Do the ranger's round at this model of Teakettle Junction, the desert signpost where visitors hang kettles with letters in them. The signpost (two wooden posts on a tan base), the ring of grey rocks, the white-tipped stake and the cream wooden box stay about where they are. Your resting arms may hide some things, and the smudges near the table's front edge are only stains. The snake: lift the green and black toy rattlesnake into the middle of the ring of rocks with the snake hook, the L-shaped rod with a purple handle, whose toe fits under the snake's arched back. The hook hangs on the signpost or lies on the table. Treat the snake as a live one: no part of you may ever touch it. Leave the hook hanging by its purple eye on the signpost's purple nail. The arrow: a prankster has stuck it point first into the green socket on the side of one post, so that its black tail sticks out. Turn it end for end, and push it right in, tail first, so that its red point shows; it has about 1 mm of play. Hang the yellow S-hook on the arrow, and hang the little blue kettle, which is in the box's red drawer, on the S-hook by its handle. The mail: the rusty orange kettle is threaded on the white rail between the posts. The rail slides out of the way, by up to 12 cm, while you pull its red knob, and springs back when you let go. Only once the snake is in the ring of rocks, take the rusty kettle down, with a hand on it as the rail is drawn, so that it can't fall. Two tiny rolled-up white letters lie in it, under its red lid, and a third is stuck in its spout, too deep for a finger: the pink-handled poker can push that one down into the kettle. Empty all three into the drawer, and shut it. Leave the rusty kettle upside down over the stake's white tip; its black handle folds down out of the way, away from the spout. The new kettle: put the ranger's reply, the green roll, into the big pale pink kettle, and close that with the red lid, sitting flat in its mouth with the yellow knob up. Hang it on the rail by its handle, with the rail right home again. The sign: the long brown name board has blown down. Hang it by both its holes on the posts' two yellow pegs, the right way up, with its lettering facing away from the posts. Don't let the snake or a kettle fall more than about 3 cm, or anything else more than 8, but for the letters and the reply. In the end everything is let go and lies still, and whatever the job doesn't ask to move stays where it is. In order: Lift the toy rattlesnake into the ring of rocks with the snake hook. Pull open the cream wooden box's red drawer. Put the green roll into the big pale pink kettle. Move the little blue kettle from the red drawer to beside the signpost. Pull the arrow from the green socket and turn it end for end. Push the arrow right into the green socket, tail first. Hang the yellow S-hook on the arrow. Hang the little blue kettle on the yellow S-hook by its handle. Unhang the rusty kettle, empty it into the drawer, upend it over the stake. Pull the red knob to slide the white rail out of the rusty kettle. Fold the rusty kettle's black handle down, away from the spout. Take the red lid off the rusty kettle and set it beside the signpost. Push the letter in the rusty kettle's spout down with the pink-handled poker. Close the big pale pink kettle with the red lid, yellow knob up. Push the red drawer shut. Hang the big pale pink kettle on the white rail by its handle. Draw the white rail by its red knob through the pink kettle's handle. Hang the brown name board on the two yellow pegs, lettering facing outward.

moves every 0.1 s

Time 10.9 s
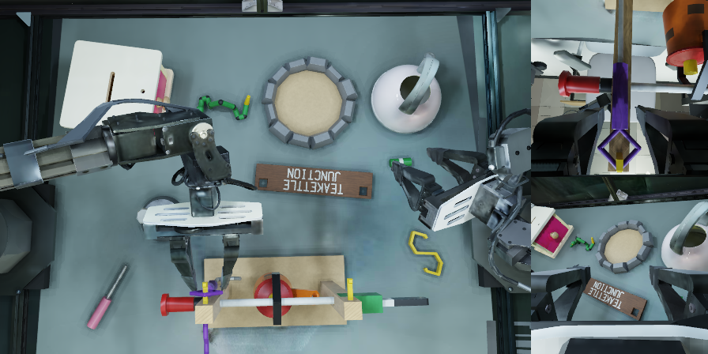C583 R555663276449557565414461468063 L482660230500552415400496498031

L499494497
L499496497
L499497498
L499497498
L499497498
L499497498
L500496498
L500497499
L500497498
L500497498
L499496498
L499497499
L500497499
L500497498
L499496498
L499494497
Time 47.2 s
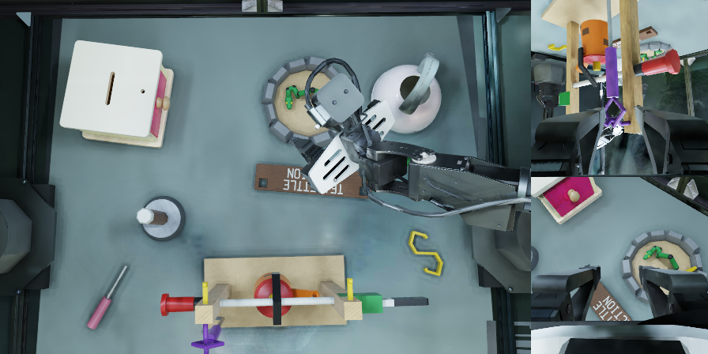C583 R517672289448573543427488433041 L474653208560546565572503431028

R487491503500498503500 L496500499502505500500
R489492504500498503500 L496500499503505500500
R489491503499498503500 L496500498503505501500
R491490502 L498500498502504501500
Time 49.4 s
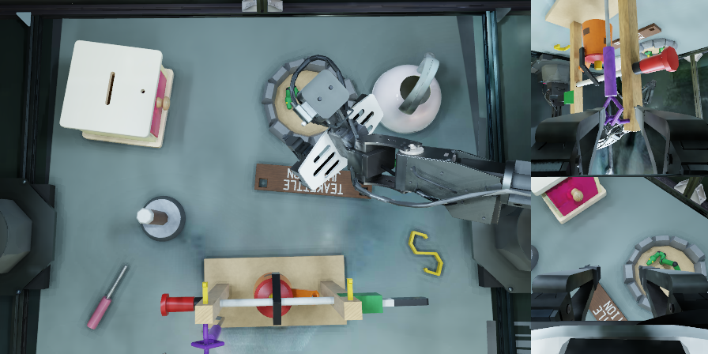C583 R514673290448574542430490430041 L472653209564545562568504427028

R499495500 L500502498
R498493499 L499502497
R498494498 L500502498
R498494499 L500502498
R498493499 L500502498
R498492498 L500502498
R499492499 L499502497
R499492499 L499501498
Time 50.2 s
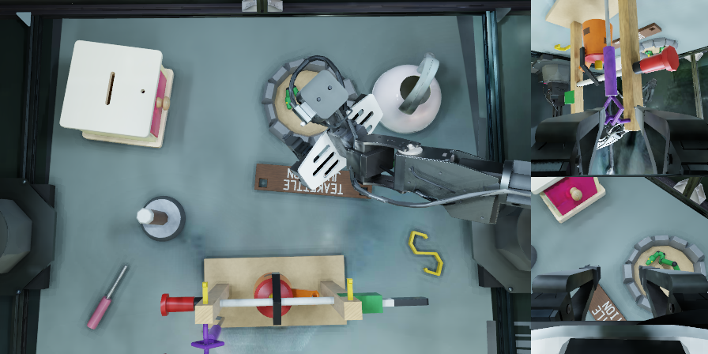C583 R514674290448574542430490430041 L472653208564544562568505427028

R498493498 L500502498
R499493499 L500502499
R498492499
R498492499
R498492498 L500502499
R498492498
R499493499 L500502499
R498492499
R498492499 L499502499
R499492499 L500502499
R498492499 L500502500
R498492498
R499492499
R498493499
R498493499
R498492499
R499492499
R498492499
R498491498499500503500
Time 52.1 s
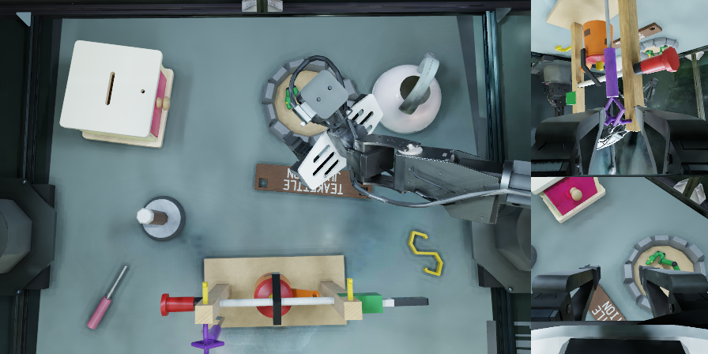C583 R514674290448574542430490430041 L472653208565544562567506426029

R498493499
R498493499
R498492499
R498492499
R497489499499500504500
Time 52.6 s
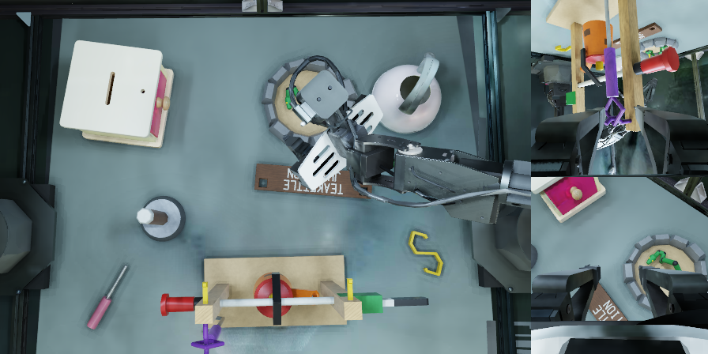C583 R514674290448575541429490430041 L472653208565544562567506426029

R496486499500500505500
R483490504500496503500 L494499505501507499500
R469493510501492500500 L488496510502514498500
R470494511501493500500 L488494509501514498500
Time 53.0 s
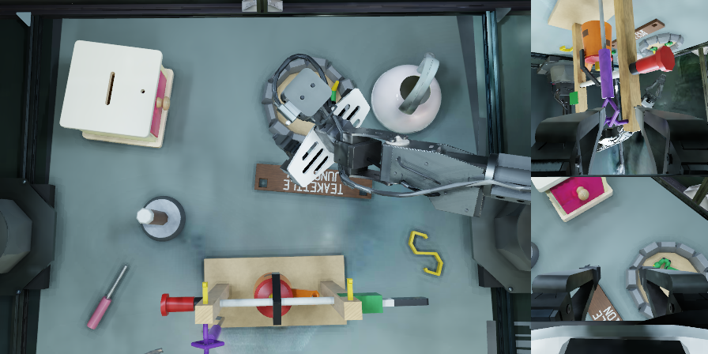C583 R509675292447576539434493425041 L470653210570542557560507420029

R467494511500493501500 L489494513502515498500
R463496511500490500500 L490496518503517498500
R468494510500492501500 L492496517502515499500
R467494511500493501500 L495498519503515499500
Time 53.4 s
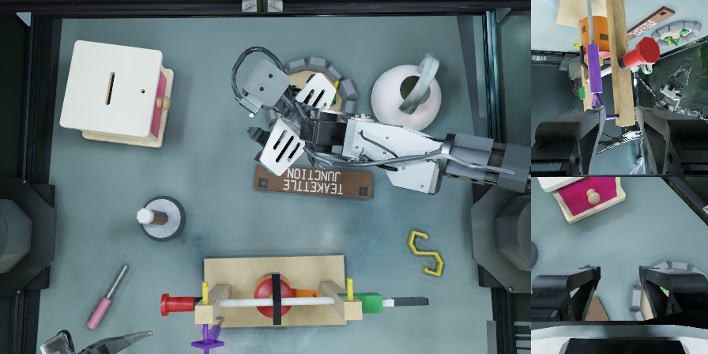C583 R500678295447578534442496418041 L467652215579540546547508412029

R463494512500491501500 L497500524504517498500
R468494511500492501500 L499500522503515498500
R466493512500492501500 L502502526503514498500
R462493513500490501500 L504504528505516499500
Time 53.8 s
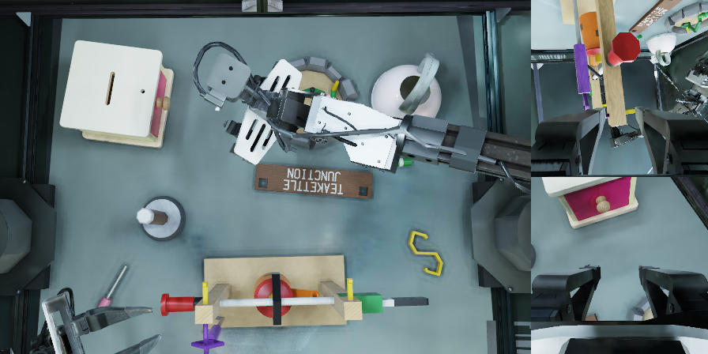C583 R488682300447580527454500411041 L466652223589536529527512404029

R464492512500490502500 L503505528505514499500
R465493512499489502500 L503505527505513499500
R462494513499488502500 L504506527505514499500
R465493512499489502500 L504507525504512499500
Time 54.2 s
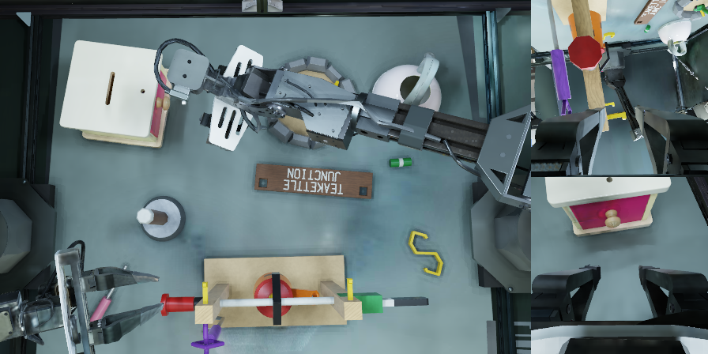C583 R477687304447583518470502405041 L468653233593533516511516402029

R465495511499488503500 L503508527505511500500
R464497510499485503500 L502508526506513501500
R467502508499490503500 L500507528507513503500
R472503506499497504500 L498507529508512504500
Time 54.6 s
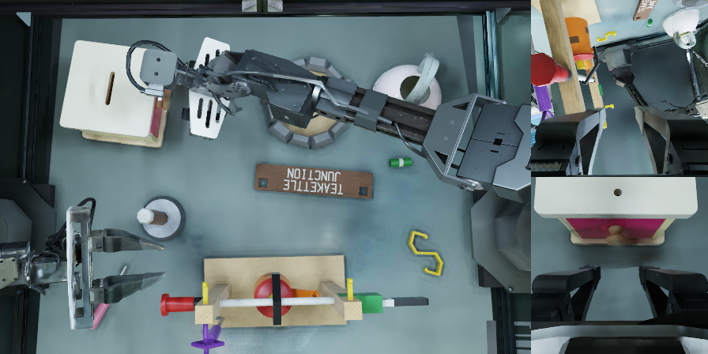C583 R468695307448585510484501401041 L468654242595532504496523403029

R481493503500500505500 L496505527507511506500
R487483500500500506500 L495504526507510508500
R490476500500500506500 L494501522506509508500
R491475500500501506500 L495498516505506507500
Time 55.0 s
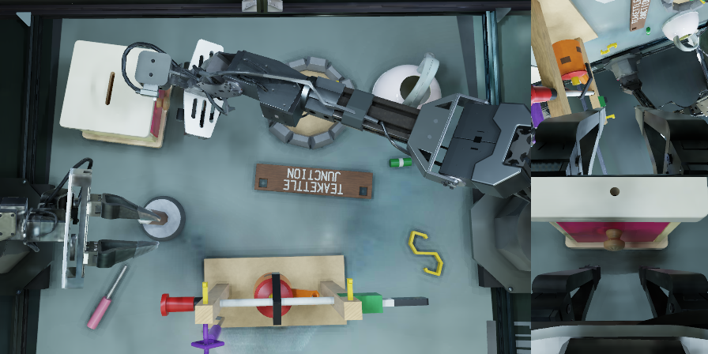C583 R466698308448585509484501401041 L466655251592539497484530406029

R492475499501500505500 L495494517507506509500
R492475499501500505500 L492490522509507512500
R492475500500501506500 L488487531509507515500
R492476499500501506500 L484485534510506517500
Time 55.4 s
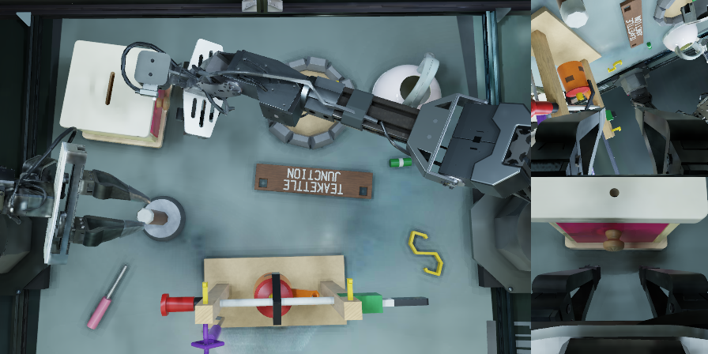C583 R466698308448585509484501401041 L462654259584554494470537412029

R492476498500500505500 L483483532510507518500
R492476498500500505500 L482484530510507519500
R493477499500501505500 L481483530510506520500
R493476500500501506500 L480482531510505520500
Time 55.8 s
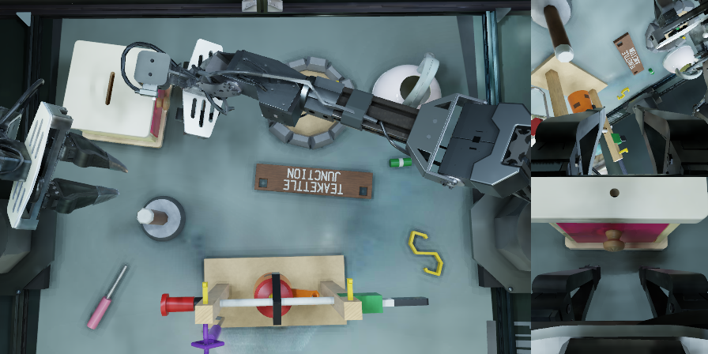C583 R466698308448585509484501401041 L454649269568573496454539420029

R493475499500501506500 L481481531510506520500
R493476499500501505500 L480482531510506520500
R494476498500500505500 L480481531510505520500
R494477499501500505500 L480481530510505520500
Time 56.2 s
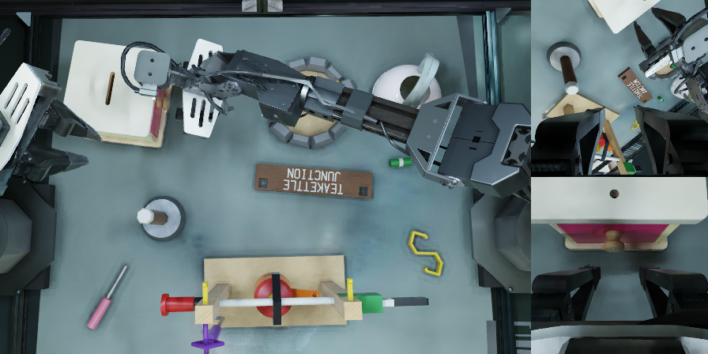C583 R465698308448585509484501401041 L446644279548588503439536429029

R493476498500500505500 L481482528509505518500
R493475499501501505500 L487486521507503513500
R493476500500501505500 L490488517505502510500
R493475499500500505500 L491489515505502509500
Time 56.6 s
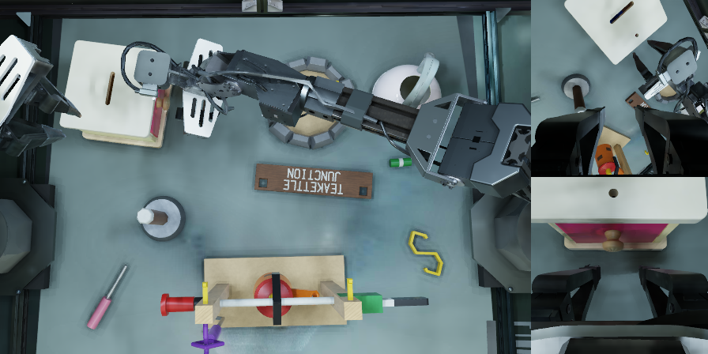C583 R466698308448585509484501401041 L441640285534593509432531434029

R493475499500500506500 L492490515504503509500
R492475498500500506500 L494491513503502508500
R493476499501501506500 L497493509502501505500
R493476499501501505500 L498494508502501504500
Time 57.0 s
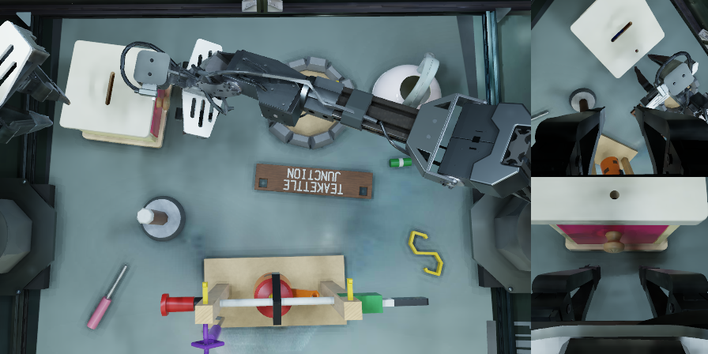C583 R465698308448585509484501401041 L438638289525596512427527437029

R493476499501500505500 L498494508502501503500
R494477498500500505500 L498493508502501504500
R494476499500501505500 L497493508502501504500
R494476499500501505500 L497493508502502504500
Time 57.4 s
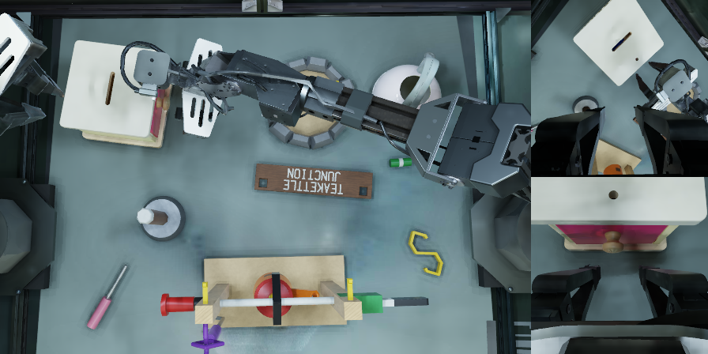C583 R465698309448585509484501401041 L436636291520597515425525439029

R494476498500500505500 L499495506501502503500
R494476498500500505500 L501497504
R494476497500500505500 L502497503
R494476499500501505500 L502497502
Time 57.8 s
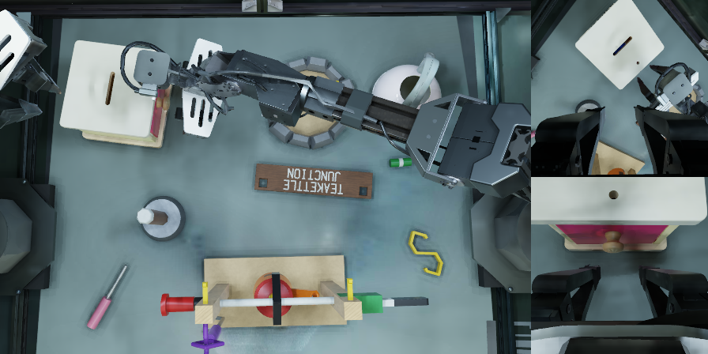C583 R465698308448585509484501401041 L436636292518597516424524440029

R494476499500501505500 L503497502
R494476499500500505500 L503497502
R494476498500500505500 L503497502
R493476498500501505500 L502497502
R494476498500501505500 L503498502
R494476498500500505500 L503497502
R494476499500500505500 L503498502
R494476499500501505500 L503498502
R493476498500501505500 L503498502
R493476498501500505500 L503498502
R500500500500500500500 L500500500
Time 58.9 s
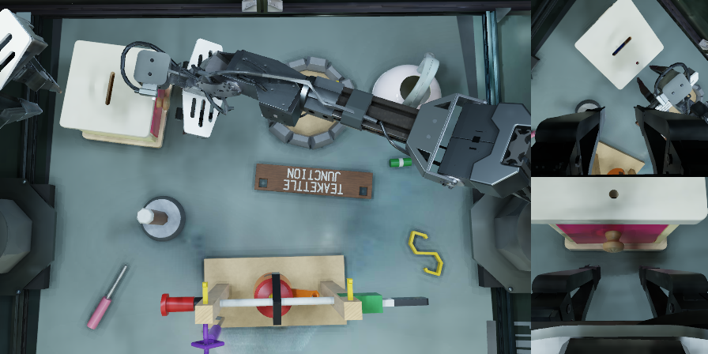C583 R466698308448585509484501401041 L436636292518597516424524440029

R500500500 L500500500
R498494499
R495483498500500503500
R495480499500500504500
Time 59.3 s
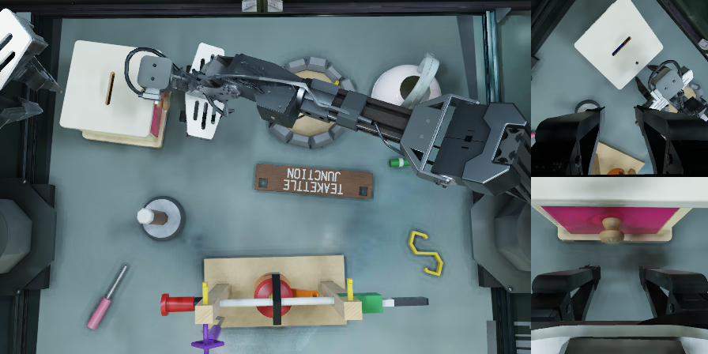C583 R467703308451587509485501401041 L436636292518597516424524440029

R494479499500500505500
R493479498500500505500
R493478499500501505500
R494479499500501505500
R494479499500500505500
R494479498500500504500
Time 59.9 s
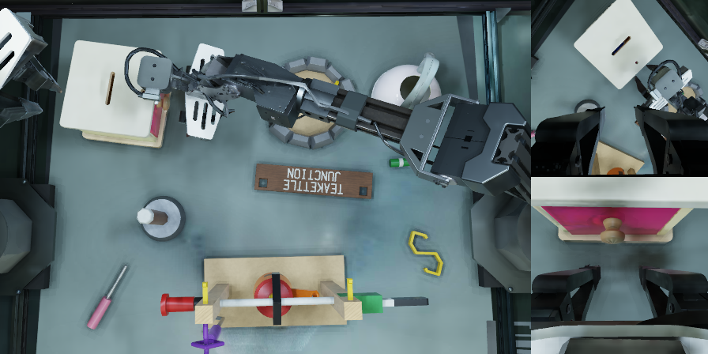C583 R467703308451587509485501401041 L436636292519597515424524440029

R495479498500501504500
R494479499500501504500
R494479498500501505500
R494478499500501505500
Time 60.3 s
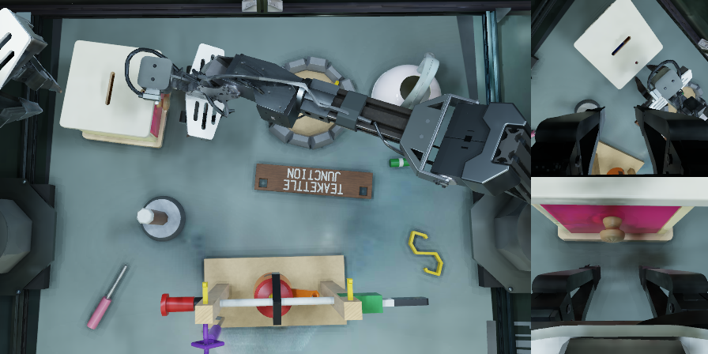C583 R467703308451587509485501401041 L436636292519597516424524440029

R493478499500500505500
R494478498500500505500
R494479498500501504500
R494478499500501505500
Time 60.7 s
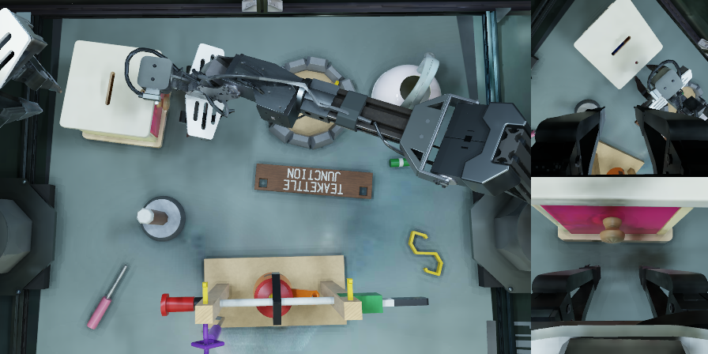C583 R467703308451587509485501401041 L436636292519597516424524440029

R494479498500501504500
R494478499500501505500
R494479498500500505500
R494478499500500505500
R494478499500501505500
R494479498500501504500
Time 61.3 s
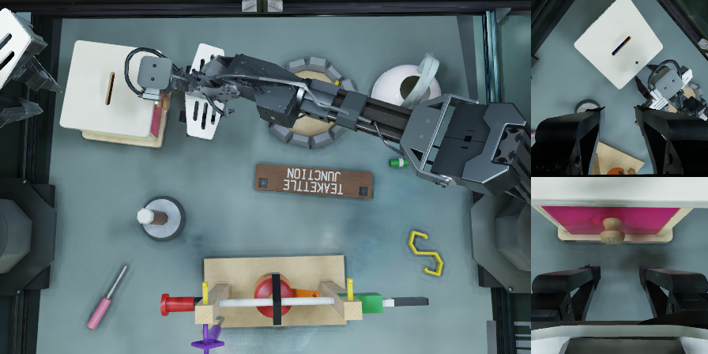C583 R467703308451587509485501401041 L436636292519597515424524440029

R494479498500500504500
R494478499500501505500
R494479499500501505500
R494478499500500505500
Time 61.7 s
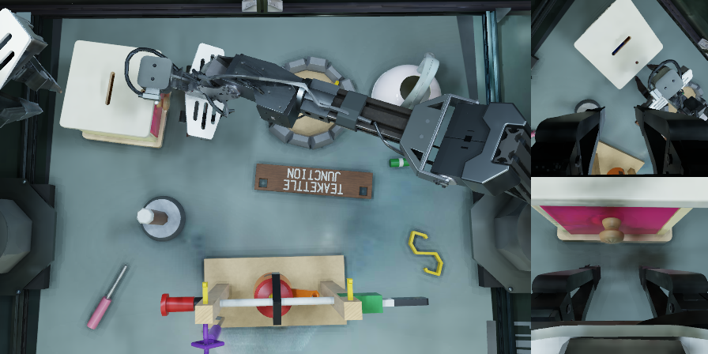C583 R467703308451587509485502401041 L436636292519597515424524440029

R494479498500500504500
R494479498500501504500
R494479498500501504500
R494478499500501505500
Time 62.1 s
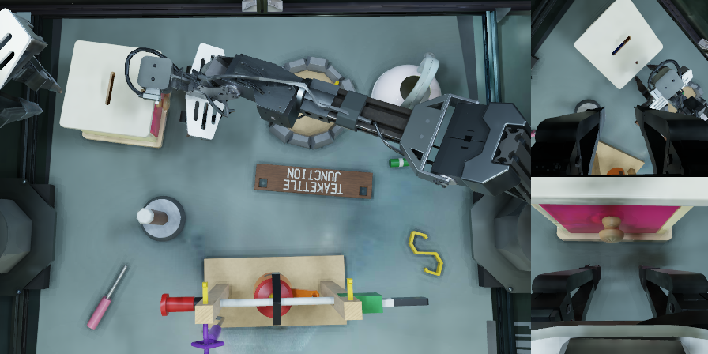C583 R467703308452587509485502401041 L436636292519597515424524440029

R494478498500500505500
R493477499500500505500
R494478499500501505500
R494478499500501505500
R500465497500500505500 L500500500500500500511
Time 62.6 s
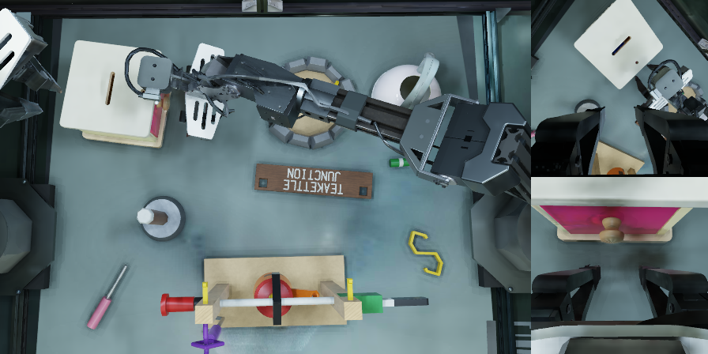C583 R467703308452587509485501401041 L436636292519597515424524440031

R507452495500500504500 L500500501500500501511
R506448496500501505495 L500500500500500500507
R510442497501501506500
R516443496500501506500
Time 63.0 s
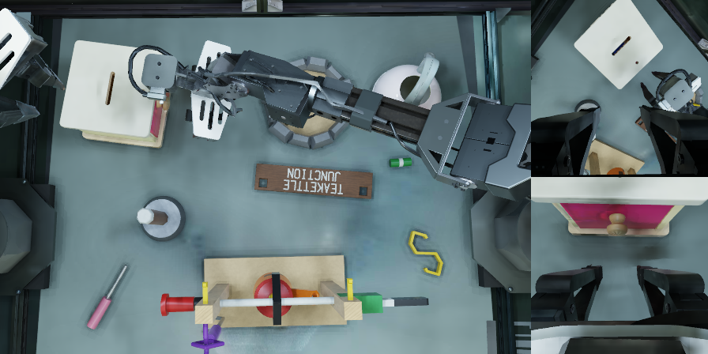C583 R471696306452587508485501401036 L436636292519597515424524440039

R521438496500501506500
R515447497500501506500
R519451496501501506500
R524455491501500505500
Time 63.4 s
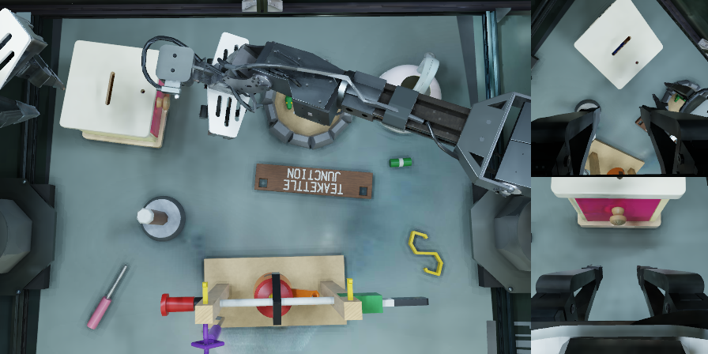C583 R479686305452587508485501401036 L436636292519597515424524440039

R529451490501500506500
R521458493500501506500
R524463493500500507500 L504506502500497503500
R530467490500499507500 L507511504500495505500
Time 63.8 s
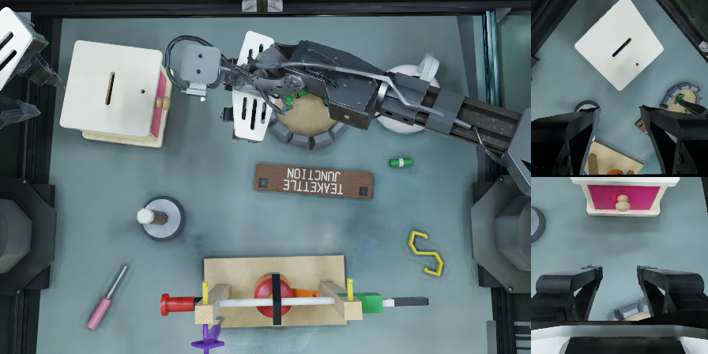C583 R488679302450586508487501401036 L436637293517597516425523438039

R535466488500499508500 L511516505500494506500
R526471492500501507500 L509512503500496505500
R527475491500501507500 L510515505500494506500
R532478488500499507500 L512520506500492508500
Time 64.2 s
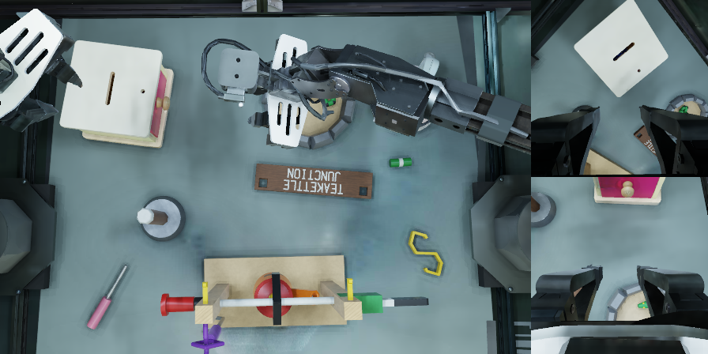C583 R499675298448585507488501401036 L440642295509598516428518433039

R537478488500499507500 L515523507500491509500
R527480492500500507500 L512517505500493507500
R528484491500500507500 L512516506501493506500
R533487489500500507500 L514516507502491507500
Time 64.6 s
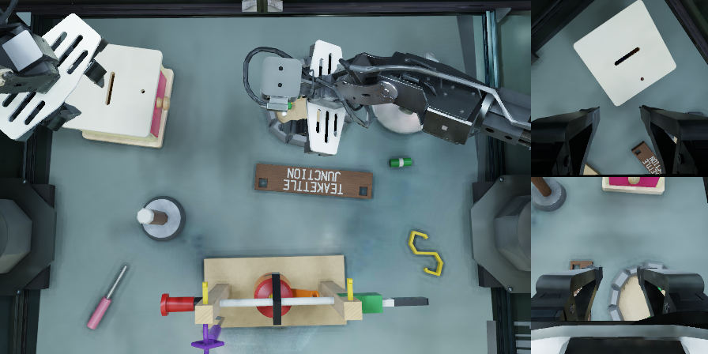C583 R510673295444583506491501400036 L444650297497599516434510426039

R538488488499500507500 L517520507502491508500
R528488492499501506500 L514512505502494505500
R528491492499501506500 L514512506502493505500
R533494489499499506500 L515514508503491506500
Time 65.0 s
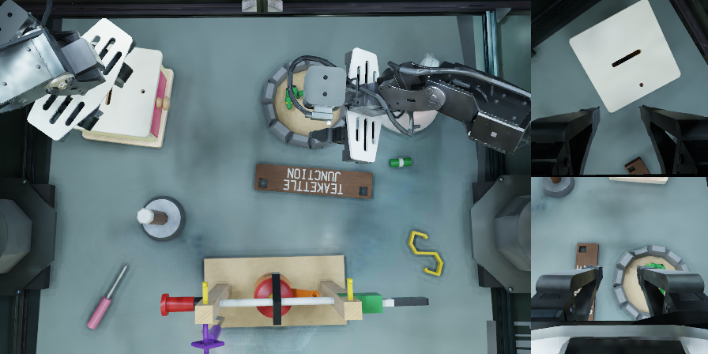C583 R522672291441581504494501400036 L448657299487598516441505420039

R538495489499499507500 L517518508502490508500
R528494493499501506500 L514512506502493506500
R528497492499501506500 L513512506502493505500
R532500489499500506500 L515514506503492506500
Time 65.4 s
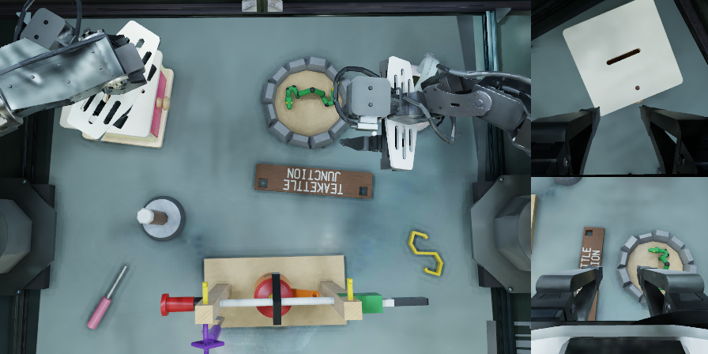C583 R533673288437578503496501400036 L452665301477596516449501414039

R538501490499500506500 L517518506503490507500
R528500493498501505500 L513511505502493505500
R527502493498501505500 L513512505503493505500
R531505490498500505500 L514514506503491506500
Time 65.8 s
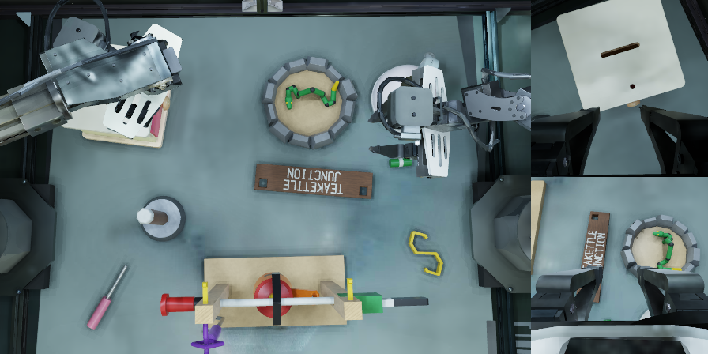C583 R544674285435576502499501400036 L456672303467593514458499409039

R537507490498500505500 L517518506503490508500
R527504493498501505500 L513511504503493505500
R525508493497501505500 L512511504503492505500
R528513491498500505500 L514514505503490506500
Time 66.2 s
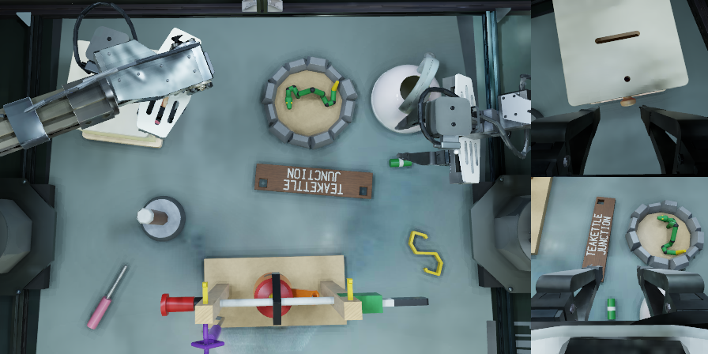C583 R555678283432573501501502400036 L460680304458590512468498405039

R533516492498500505500 L515518506504489508500
R531521492497501505500 L512517505504489508500
R527525492497501505500 L509515504504489508500
R520522493497501504500 L506510503503490507500
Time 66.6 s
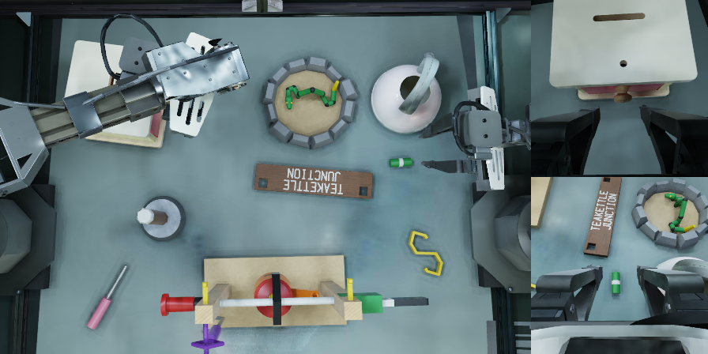C583 R567686281430571500503502400036 L463688306446584508481497402039

R513522495497501504500 L501508503503494504500
R506522496497501503500 L496506503502497501500
R504521496497502503500 L494505502
R503518496497502502500 L492505501
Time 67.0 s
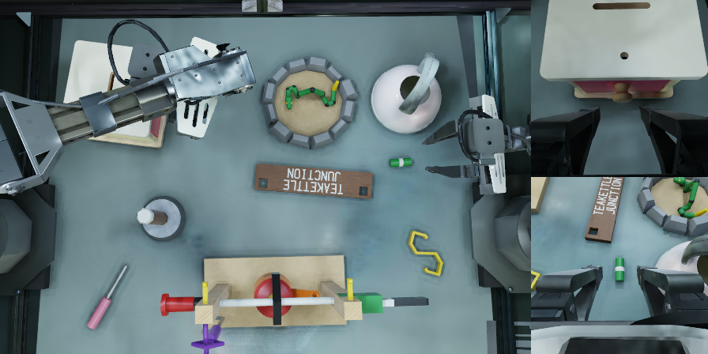C583 R570693280429570498505502400036 L463693306444582508483498401039

R501512497498503502500 L493502502
R500510498498503502500 L495497502
R499509498498502502500 L497494502
R499509498498502502500 L498493501
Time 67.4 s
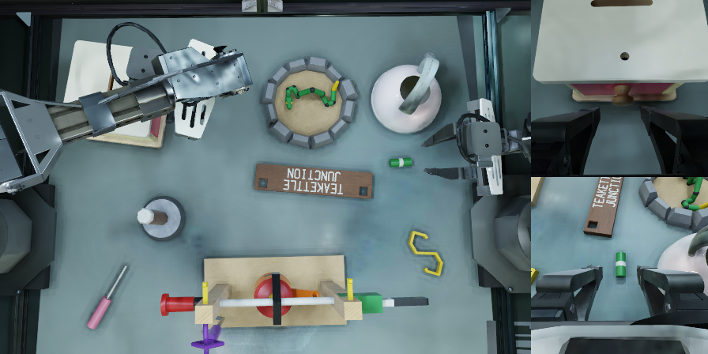C583 R571697280428569498505502400036 L462695306444582508483498401039

R498508498498502502500 L498493502
R498508498498503501500 L498493501
R498508498498503501500 L499492501
R498505497498502501500 L498492501
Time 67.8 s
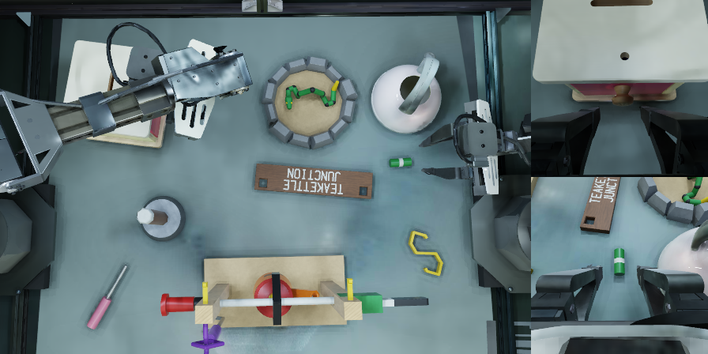C583 R571700280428569498504501400036 L462695306444582508483498401039

R498502496498502501500 L498492501
R498500497 L498492501
R498500497 L498493502
R498500496 L498493501
R498500496 L499493501
R498500496 L499492501
R498500496 L499493501
R498499496 L498492501
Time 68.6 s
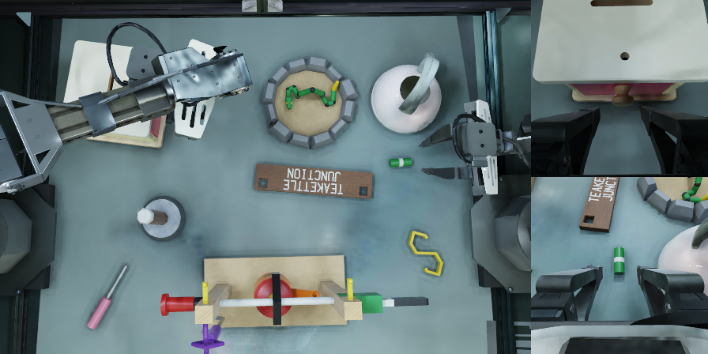C583 R571700280428570499503501400036 L462695306444582508483498401039

R498500496 L499492501
R498499497 L499493501
R498499497 L499492501
R498500497 L498492501
R498499498 L499492501
R499499497 L498492501
R499500497 L498493501
R499500497 L499493501
R499499497 L499492501
R499500497 L498493501
R499499497 L499492501
R498499498 L496497501502499498500
R498499498 L494499502502499498500
